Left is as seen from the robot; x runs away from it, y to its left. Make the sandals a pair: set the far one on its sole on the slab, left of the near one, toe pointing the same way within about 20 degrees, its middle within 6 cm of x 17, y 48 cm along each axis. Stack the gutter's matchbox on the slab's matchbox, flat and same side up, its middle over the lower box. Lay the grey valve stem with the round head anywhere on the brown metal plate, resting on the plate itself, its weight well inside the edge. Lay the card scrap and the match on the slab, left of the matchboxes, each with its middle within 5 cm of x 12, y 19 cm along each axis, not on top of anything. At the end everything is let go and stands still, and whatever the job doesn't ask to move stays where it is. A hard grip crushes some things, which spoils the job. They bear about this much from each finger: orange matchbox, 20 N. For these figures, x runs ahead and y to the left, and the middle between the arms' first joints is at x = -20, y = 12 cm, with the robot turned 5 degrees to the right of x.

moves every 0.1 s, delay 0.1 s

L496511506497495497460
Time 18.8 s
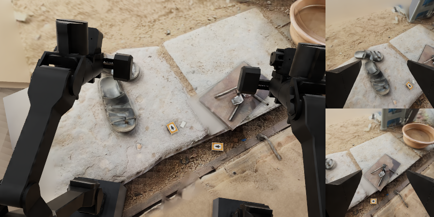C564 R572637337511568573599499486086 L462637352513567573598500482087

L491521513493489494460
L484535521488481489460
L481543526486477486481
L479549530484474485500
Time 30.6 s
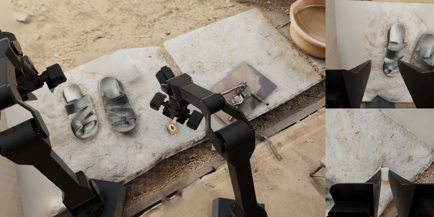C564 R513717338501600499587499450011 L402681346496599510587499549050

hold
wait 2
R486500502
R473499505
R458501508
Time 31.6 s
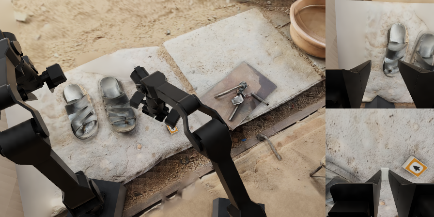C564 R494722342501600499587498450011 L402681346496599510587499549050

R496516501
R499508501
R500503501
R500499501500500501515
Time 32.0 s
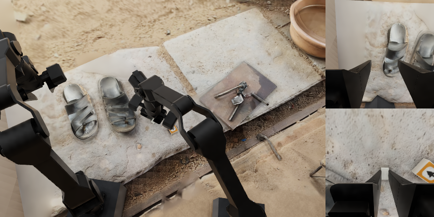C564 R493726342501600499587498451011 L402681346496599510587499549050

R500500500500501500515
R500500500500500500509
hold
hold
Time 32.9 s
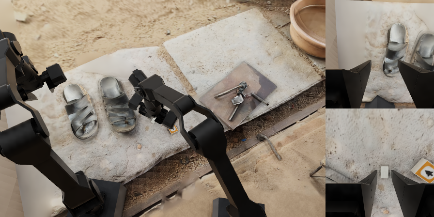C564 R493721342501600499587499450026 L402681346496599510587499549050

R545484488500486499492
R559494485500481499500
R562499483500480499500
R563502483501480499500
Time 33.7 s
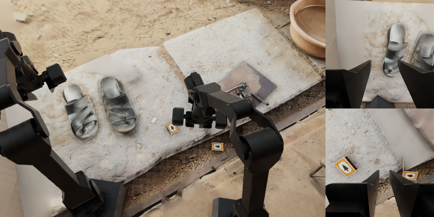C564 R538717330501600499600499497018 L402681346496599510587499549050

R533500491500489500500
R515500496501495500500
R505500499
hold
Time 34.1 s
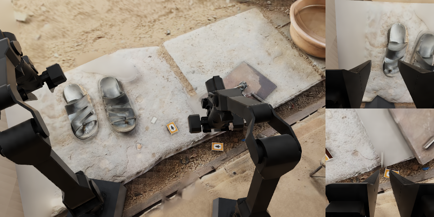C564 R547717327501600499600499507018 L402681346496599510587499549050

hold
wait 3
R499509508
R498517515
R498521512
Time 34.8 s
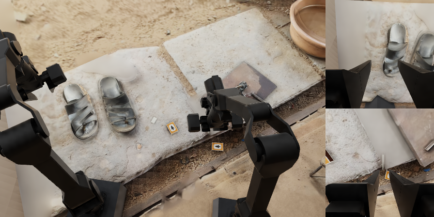C564 R546720330501600500600499506018 L402681346496599510587499549050

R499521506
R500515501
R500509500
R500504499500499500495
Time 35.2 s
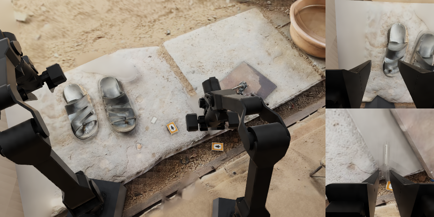C564 R546726332501600500600499506018 L402681346496599510587499549050

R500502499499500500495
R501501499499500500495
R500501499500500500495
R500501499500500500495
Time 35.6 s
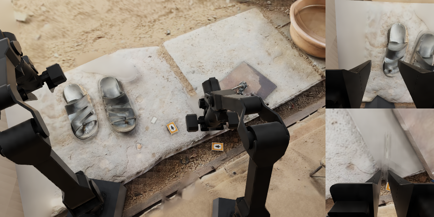C564 R546726332501600500600499507004 L402681346496599510587499549050

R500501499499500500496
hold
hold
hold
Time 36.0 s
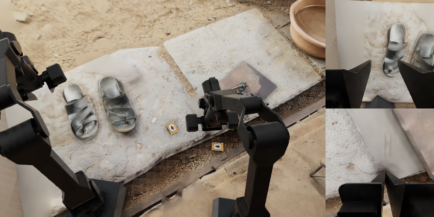C564 R546726332501600499600499507000 L402681346496599510587499549050

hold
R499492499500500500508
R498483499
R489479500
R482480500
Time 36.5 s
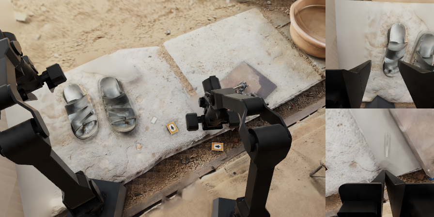C564 R545723331501600499600499507000 L402681346496599510587499549050

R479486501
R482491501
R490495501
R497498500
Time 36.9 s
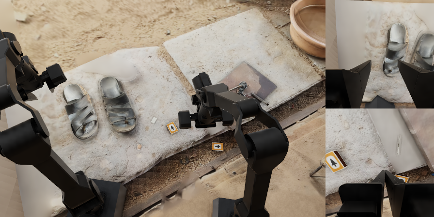C564 R538718331502600499600499507000 L402681346496599510587499549050

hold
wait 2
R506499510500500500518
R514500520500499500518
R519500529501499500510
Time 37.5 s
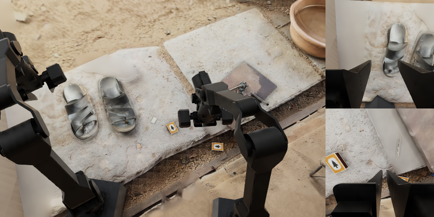C564 R540717335501600499600499507020 L402681346496599510587499549050

R520501531
R514509522
R507517512
R501519503
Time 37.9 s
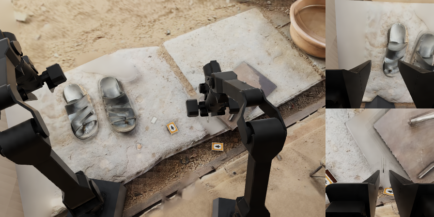C564 R546721343501600500600499508017 L402681346496599510587499549050

R500516502
R500511500
R501508500
R500504500500499500495
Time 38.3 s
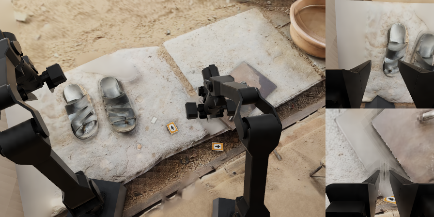C564 R546726344501600500600499508017 L402681346496599510587499549050

R500501500500499500495
R500501500500500500495
R500501500500500500495
R500500500500500500495
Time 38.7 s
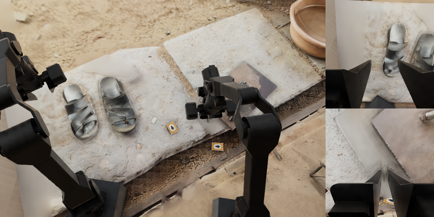C564 R546726344501600500600499509003 L402681346496599510587499549050

R501501500500500500496
R501500500
hold
hold
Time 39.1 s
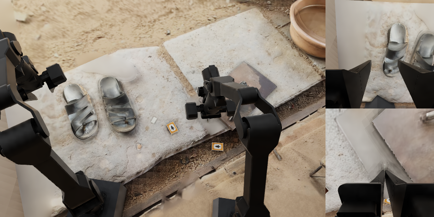C564 R546726344500600500600500509000 L402681346496599510587499549050

R499492499500500500508
R498483498
R490479497
R481480497
R479485497
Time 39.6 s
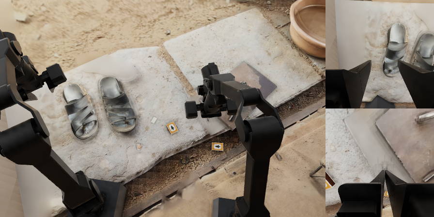C564 R543720343501600500600499509000 L402681346496599510587499549050

R482490497
R490495498
R496497500
R500498501
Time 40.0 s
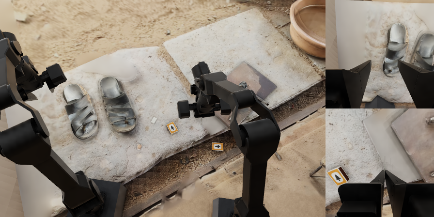C564 R538718342501600500600499508000 L402681346496599510587499549050

R499498501
R499498501
R499498501
hold
hold
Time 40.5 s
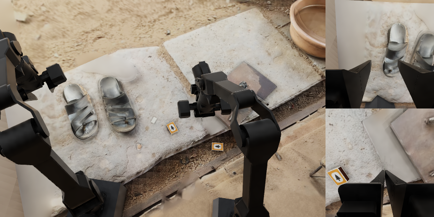C564 R538717342501600500600499508000 L402681346496599510587499549050

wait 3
R486500497
R473500494
R454499489
R445499486
R437499484499500501500
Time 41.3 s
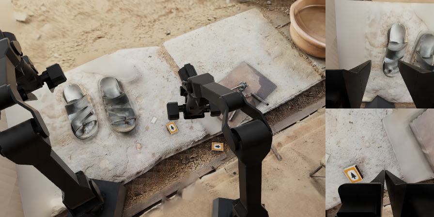C564 R522717338501600500600499509000 L402681346496599510587499549050

R436500483
R441504485
R448509487
R463515491
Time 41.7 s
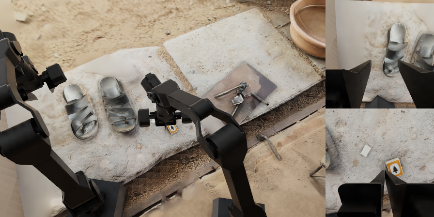C564 R499718333501600500600499509000 L402681346496599510587499549050

R473518494
R487518497
R495514499
R499508500
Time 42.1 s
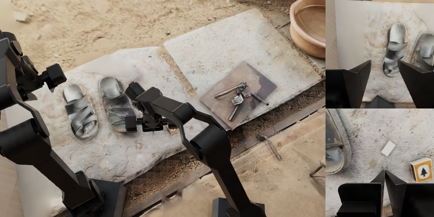C564 R492725331501600500600499509000 L402681346496599510587499549050

R500504499
R500501500500500501515
R501500500500500501515
R500501499500500500509
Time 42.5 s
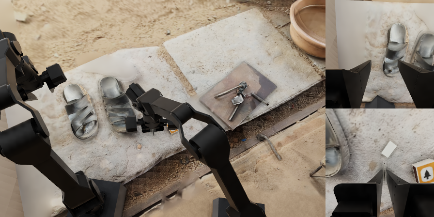C564 R492726331501600500600499509018 L402681346496599510587499549050

R500500499
hold
hold
hold
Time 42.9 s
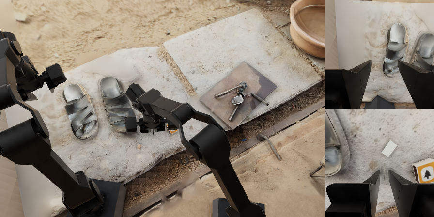C564 R492726331501600500600499509016 L402681346496599510587499549050

hold
R502488499
R505475498
R524477495500487499524
R543486491499474498524
R558498489498465497513
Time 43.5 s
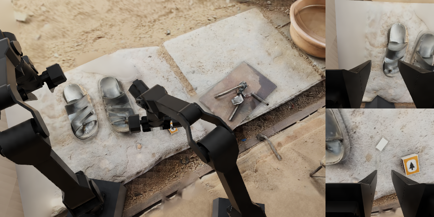C564 R501718329502600499597498525043 L402681346496599510587499549050

R561503488498463497500
R564506487498462497500
R564506487498462497500
R564506487498463496500
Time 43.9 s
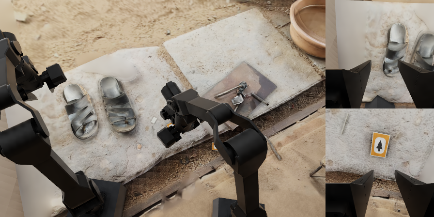C564 R526719324505600497571499570040 L402681346496599510587499549050

R564506486498463496500
R561505488499464497500
R558506488499466497500
R545504491499473498500
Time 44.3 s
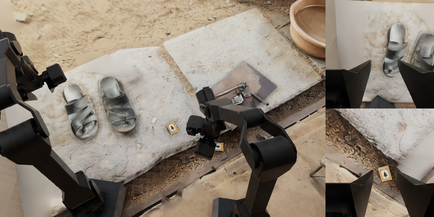C564 R547721320509600498534499594040 L402681346496599510587499549050

R533503493499480498500
R516501498500491499500
R506500499
hold
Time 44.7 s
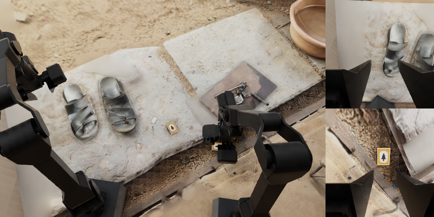C564 R558722317510599499511500599040 L402681346496599510587499549050

hold
hold
hold
R494507501501499506500
R488513502502499513500
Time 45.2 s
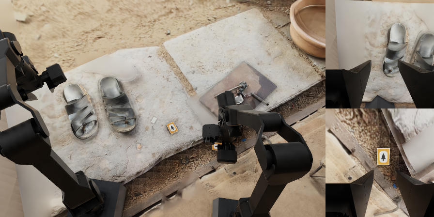C564 R558723317508600499512500599040 L402681346496599510587499549050

R488519502501499514500
R491521502501499511500
R496519501501500505500
R500517500
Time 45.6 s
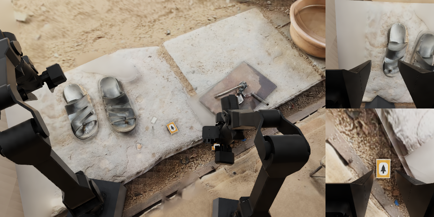C564 R554730318492600502511499599040 L402681346496599510587499549050

R502514500
R502513500
R501507500500500500495
R500502500500500500495
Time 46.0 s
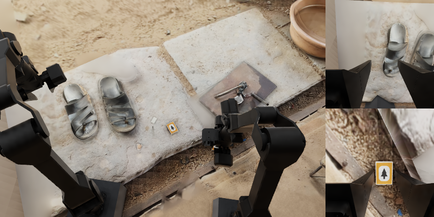C564 R554735318493600502512499599037 L402681346496599510587499549050

R500500499500500500495
R500500500500500500495
R500500500500500500495
R500500501500500500495
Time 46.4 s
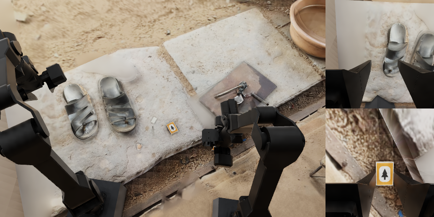C564 R554735318493600501512499599030 L402681346496599510587499549050

hold
hold
R499490500500500500508
R498479500
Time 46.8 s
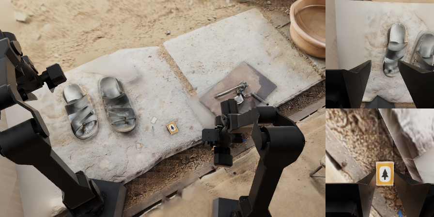C564 R554734318493600502511499599030 L402681346496599510587499549050

R497466501
R496460501
R496464501
R498471500
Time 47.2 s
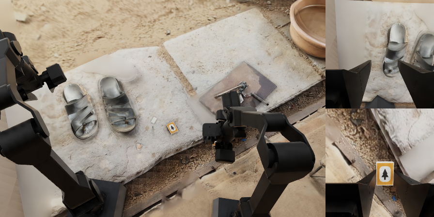C564 R553722318493600501511500599030 L402681346496599510587499549050

R499484501
R500494501
hold
hold
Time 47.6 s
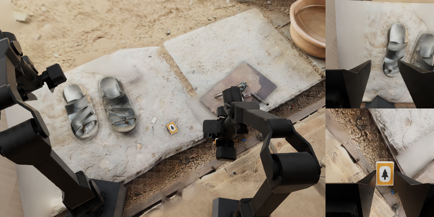C564 R552716319493600501511500599030 L402681346496599510587499549050

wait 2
R489500504501508501500
R477499508502516503500
R461498514503528505500
R452497517504535506500
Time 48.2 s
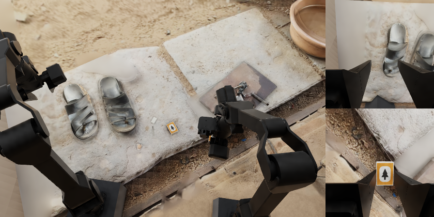C564 R545715321491599505531498595030 L402681346496599510587499549050

R445496520505540506500
R444496520505541506500
R449498519504540506500
R455499517504538507500
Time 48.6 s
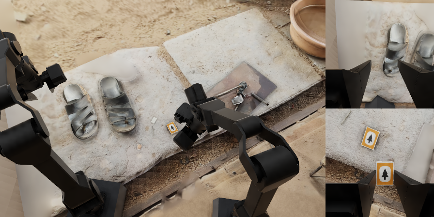C564 R523715329491598517578496563030 L402681346496599510587499549050

R464504514503523504500
R469509511501511502500
R480512507
R489512504
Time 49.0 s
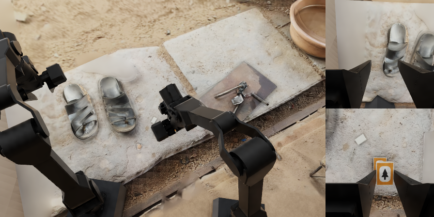C564 R511718333492597522589497545030 L402681346496599510587499549050

R497511502
R499511500
R499506500
R500503500
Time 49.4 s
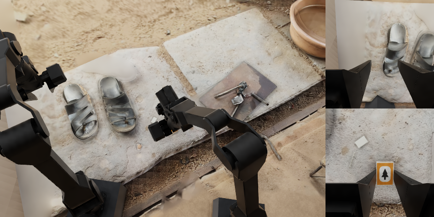C564 R511721334493597522589497545030 L402681346496599510587499549050

R500500500500500500515
R500500500500500500515
R500501499500500500508
hold
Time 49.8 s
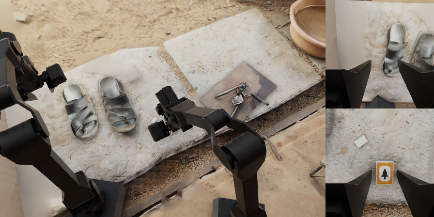C564 R510721334493597522589497545044 L402681346496599510587499549050

hold
hold
hold
R502487499
R504474499
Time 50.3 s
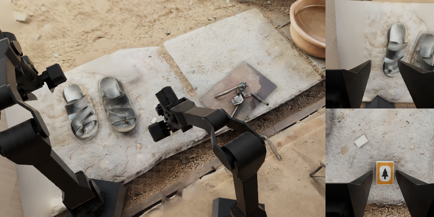C564 R510720334492597522589497545043 L402681346496599510587499549050

R526476496500500500488
R547485492500500500488
R561495489
R562500488500499500505
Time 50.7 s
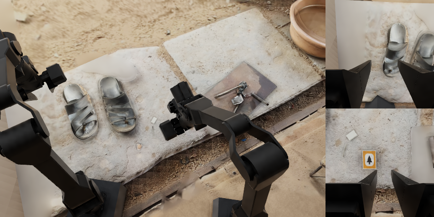C564 R526713331493597522590497544033 L402681346496599510587499549050

R564503489
R565503489
R564503488500499500500
R564502488
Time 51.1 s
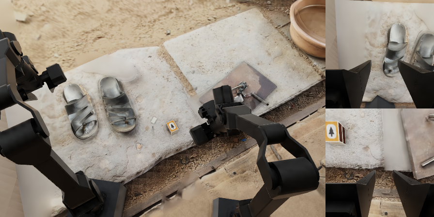C564 R552714326492597521589498545032 L402681346496599510587499549050

R564502489
R564503489500499500500
R564503489
R565503489
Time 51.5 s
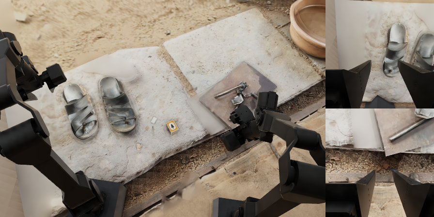C564 R577715322491597521589498546032 L402681346496599510587499549050

R562502489
R559502490500499499500
R546502492
R534502494
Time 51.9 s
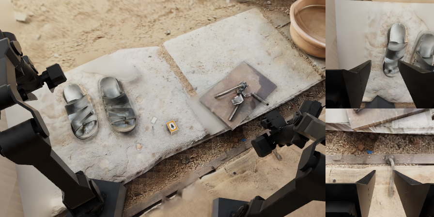C564 R600716318491597522588498547032 L402681346496599510587499549050

R516501497
R505501500
hold
hold
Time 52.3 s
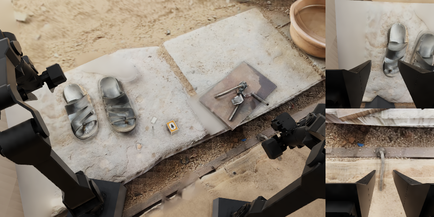C564 R604716317491597521588498547032 L402681346496599510587499549050

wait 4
R498509502507502498500
R497517505514505496500
R496522506511504497500
R498522508506502498500
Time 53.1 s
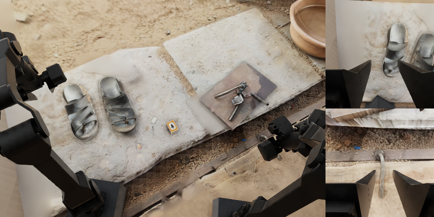C564 R604722320496594535590488541032 L402681346496599510587499549050

R498519507
R498516505
R499508503500500500494
R500503501499501500494
